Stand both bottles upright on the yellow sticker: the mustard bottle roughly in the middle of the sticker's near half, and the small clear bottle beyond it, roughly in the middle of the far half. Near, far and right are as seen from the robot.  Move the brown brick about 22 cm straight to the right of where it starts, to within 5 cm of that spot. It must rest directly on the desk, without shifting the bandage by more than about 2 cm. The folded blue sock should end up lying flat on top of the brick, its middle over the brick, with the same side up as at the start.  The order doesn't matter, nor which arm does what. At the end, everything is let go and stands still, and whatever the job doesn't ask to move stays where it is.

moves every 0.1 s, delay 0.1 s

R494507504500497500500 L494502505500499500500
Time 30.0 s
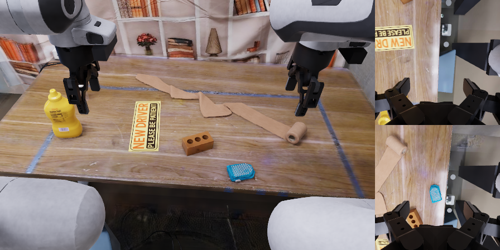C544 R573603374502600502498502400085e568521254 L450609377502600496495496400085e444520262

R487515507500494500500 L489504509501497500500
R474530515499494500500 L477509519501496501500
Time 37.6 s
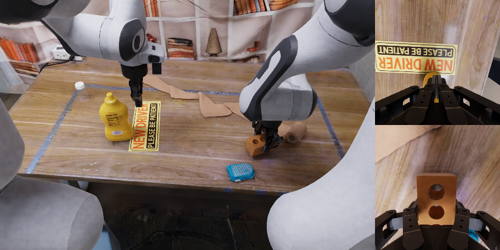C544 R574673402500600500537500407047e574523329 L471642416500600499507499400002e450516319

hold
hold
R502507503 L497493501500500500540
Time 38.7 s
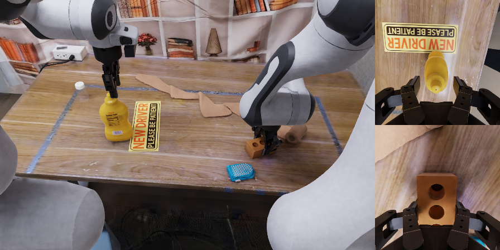C544 R576679403500600500537500407047e575526334 L453630417500600500505500400059e446514311

R499503500 L489499500500500500522
R499503500 L496500500500500500514
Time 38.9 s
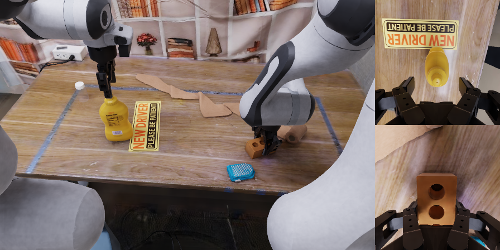C544 R576679403500600500537500407047e575526334 L450630418500600500505500400075e446514311

R499503500 L499500500500500500506
R499503500
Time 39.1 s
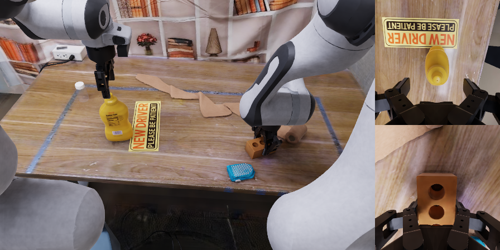C544 R576679403500600500537500407047e575526334 L449630418500600500505500400085e445514311

R499503500
R499503500
R499503500
R499503500
R499503500
R500503500
R499503500500500500537 L501509500
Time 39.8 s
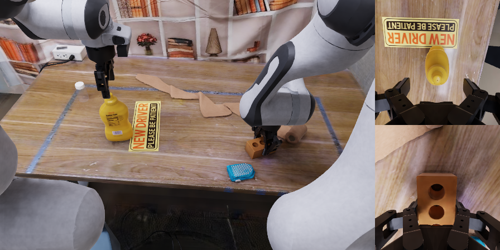C544 R576679403500600500537500407047e575526334 L449630418500600500505500400085e445514311

R499502500500500500537 L501519500500498500500
R499502500500500500537 L501534501500497500500
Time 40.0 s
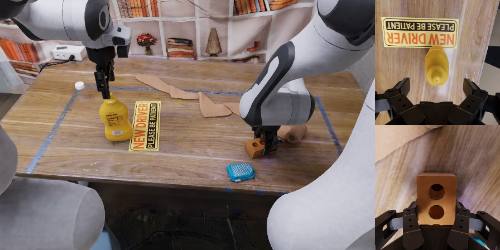C544 R575679403500600500537500407051e575526334 L449632417500600500505500400085e446514312

R500501501500500500531 L501541502500497500500
R500488499500501500522 L501536502
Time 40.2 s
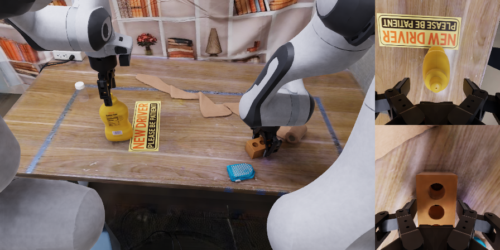C544 R575679403500600500537500407066e575526334 L449639417500600500507500400085e446515316

R498477497500501500514 L502528502501498500500
R485471478499503501506 L502516501
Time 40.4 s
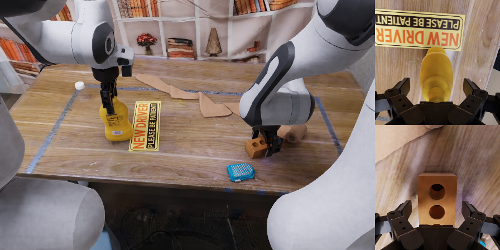C544 R575677404500600500536500407081e574525332 L449647417500600500509500400085e446517321

R472474460499506501500 L501512500
R466488451500507500500 L501506501500500499460
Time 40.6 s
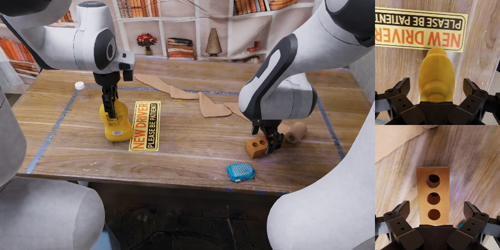C544 R572671399500600500533500406084e573521325 L450650418500600500509500400085e446517323

R468495456501507500500 L500506499499500499460
R476501466500507500500 L500505499499500500460
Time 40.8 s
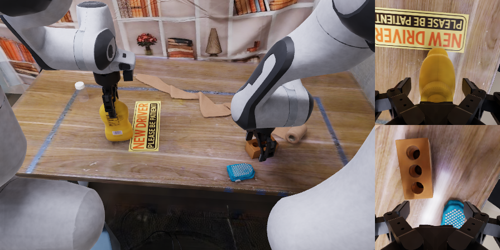C544 R564669389500600500528500404084e570518317 L450650418500600501509501400077e446517323

R481501472500508500500 L500505498499500500460
R487500482501505500500 L500505498499500500460
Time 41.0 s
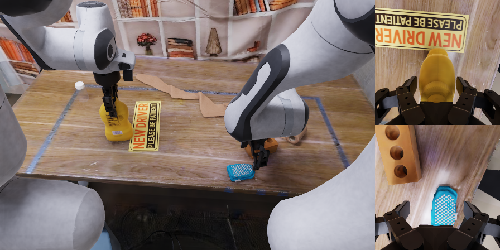C544 R559669382500600500523500403084e568516314 L450650418500600501509501400060e446517323

R491501487 L500505499500500500460
R497500495 L500500499500500500460
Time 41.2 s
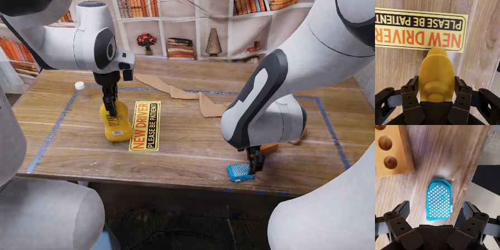C544 R556669379500600500520500402084e567516312 L450649418500600500509500400054e446517323

R499499498 L500494499500500500460
L500484499500500500460
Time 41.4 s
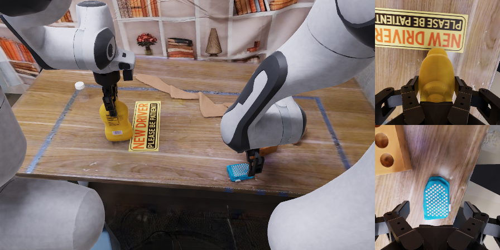C544 R556669378500600501520500402084e567516312 L450649418500600500509500400054e446517323

L500476500
L500479500
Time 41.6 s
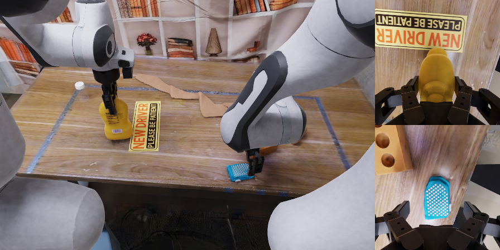C544 R556669378500600501520501402084e567516312 L450646418500600501509501400054e446516321

L500488499
L500497499
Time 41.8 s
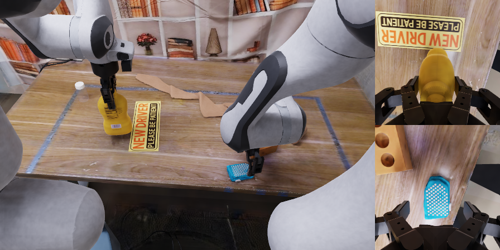C544 R556669378500600501520501402084e567516311 L450642418500600501509501400054e446515318

hold
hold
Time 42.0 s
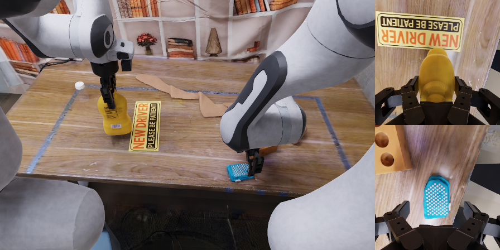C544 R556669378500600501520501402084e567516311 L450641418500600501509500400054e446515317

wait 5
R500509501500499500495 L508500501
R500518501500498500495 L517499501
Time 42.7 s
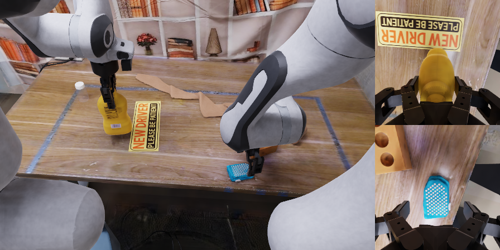C544 R556669378500600500520500402084e567516312 L450641418500600500509500400054e446515317

R500526502 L534500501
R501526503 L543501501
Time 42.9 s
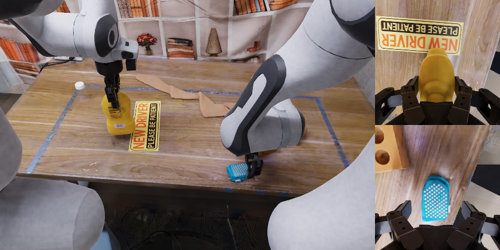C544 R556674378500600500522500402079e567517317 L455641418500600500509500400054e447515317

R501518503 L542507501
R499511502 L535513502
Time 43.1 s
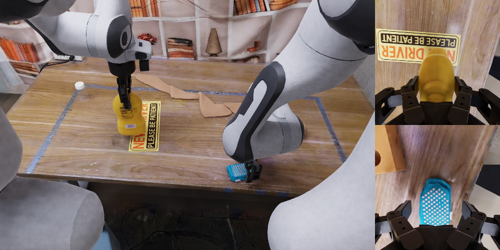C544 R556679378500600500522500402079e568520323 L465641417500600500509500400054e449516318

R499505501500500500460 L519520503
R500502501500500500460 L511522503
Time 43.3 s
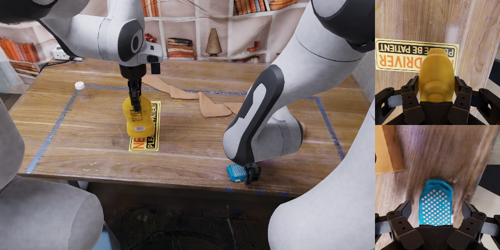C544 R556680378500600500522500402078e567521325 L471644417500600500509500400054e450516320

R500501501500500500460 L503517502
R500501501500500500460 L501512501
